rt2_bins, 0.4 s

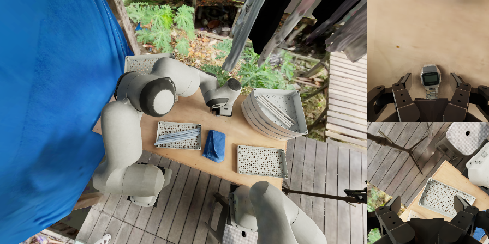R 143 -526 362, 0 -1 -100, -51 86 -1, 85. L 485 -60 21, 0 1 -100, -10 99 1, 62. Camera 60 87 922, 33 7 -94, 21 -98 0

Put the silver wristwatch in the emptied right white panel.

0 128 128 128 128 128 128 1 128 128 128 129 127 128 202
